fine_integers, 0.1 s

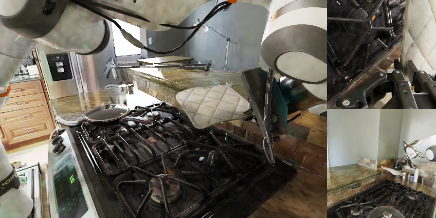R 640 -300 201, 26 71 -65, 20 62 76, 15. Camera 185 -569 422, 50 78 -38, 84 -55 -4
64042,-29970,20148,4353,26830,12206,1516

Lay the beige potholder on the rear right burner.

66006,-31359,19711,4374,27054,12551,0
